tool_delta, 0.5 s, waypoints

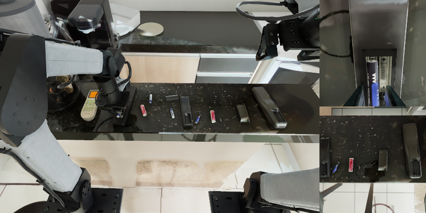R 283 248 348, -2 89 46, 100 2 0, 98. L -159 512 385, 1 100 9, 99 0 -17, 21. Camera 550, -1 78 62, 100 1 0

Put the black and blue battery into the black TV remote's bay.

R500500500 L501500484500500500498
